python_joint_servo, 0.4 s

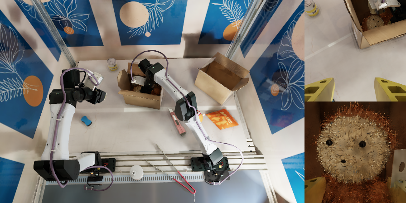R joints 35 150 150 -75 -11 -40, 428 45 88, 8 30 -95, 98 -22 2, 68. L joints 1 70 79 -63 20 25, 293 253 290, 56 -33 -76, -49 -87 1, 42. Camera -169 -5 998, 50 0 -87, -1 -100 -1
right.servo_j([0.618, 2.622, 2.609, -1.311, -0.188, -0.698])
right.gripper.move(0.068)
left.servo_j([0.014, 1.213, 1.376, -1.104, 0.343, 0.433])
left.gripper.move(0.042)

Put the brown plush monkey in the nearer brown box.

right.servo_j([0.617, 2.668, 2.610, -1.300, -0.196, -0.705])
right.gripper.move(0.066)
